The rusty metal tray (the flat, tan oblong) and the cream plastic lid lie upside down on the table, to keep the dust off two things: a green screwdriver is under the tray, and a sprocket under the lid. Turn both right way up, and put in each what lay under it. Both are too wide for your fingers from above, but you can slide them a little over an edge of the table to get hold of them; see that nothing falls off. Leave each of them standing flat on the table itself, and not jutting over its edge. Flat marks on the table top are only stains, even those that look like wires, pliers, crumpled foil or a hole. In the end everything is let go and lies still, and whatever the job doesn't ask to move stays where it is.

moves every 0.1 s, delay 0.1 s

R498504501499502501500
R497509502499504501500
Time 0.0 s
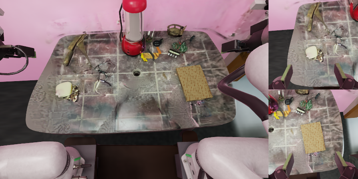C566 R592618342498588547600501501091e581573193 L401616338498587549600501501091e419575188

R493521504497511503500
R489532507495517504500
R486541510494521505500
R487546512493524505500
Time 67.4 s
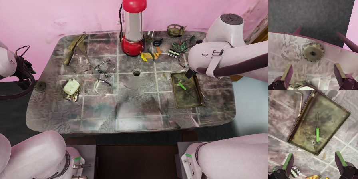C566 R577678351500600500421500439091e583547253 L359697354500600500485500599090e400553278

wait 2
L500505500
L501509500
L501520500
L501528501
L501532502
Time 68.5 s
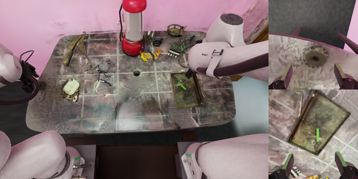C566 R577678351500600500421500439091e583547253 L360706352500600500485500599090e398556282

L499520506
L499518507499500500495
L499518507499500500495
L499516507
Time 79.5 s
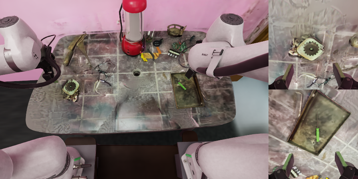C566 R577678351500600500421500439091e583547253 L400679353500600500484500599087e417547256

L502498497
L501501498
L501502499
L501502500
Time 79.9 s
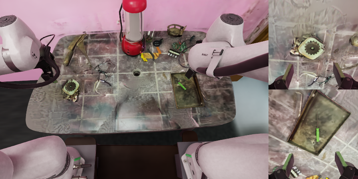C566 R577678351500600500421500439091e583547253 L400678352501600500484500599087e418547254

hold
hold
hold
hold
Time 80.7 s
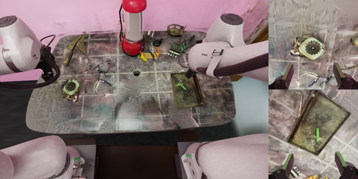C566 R577678351500600500421500439091e583547253 L400678352501600500484500599087e418547254

hold
hold
hold
hold
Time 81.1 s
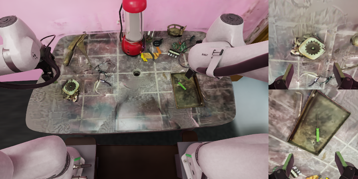C566 R577678351500600500421500439091e583547253 L400678352501600500484500599087e418547254

hold
hold
hold
hold
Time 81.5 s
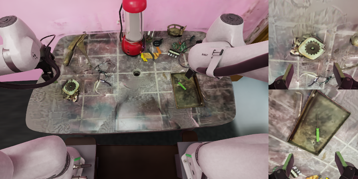C566 R577678351500600500421500439091e583547253 L400678352500600500484500599087e418547254

done
